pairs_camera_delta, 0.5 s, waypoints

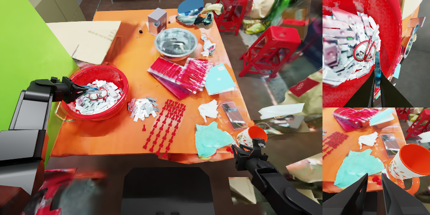R 323 168 547, -5 -37 93, 100 -5 4, 32. L -371 -87 631, 45 -14 88, 42 -84 -35, 9. Base. Camera 642, -1 -49 -87

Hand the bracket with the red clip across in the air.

R: position x=+38 y=+11 z=+32 rotation rx=-0.9 ry=+2.1 rz=-0.4 grip=+1 | L: position x=+0 y=-3 z=-1 rotation rx=+0.0 ry=+0.0 rz=+0.1 grip=-9 | base forward=+0 left=+0 turn_left=+0.1
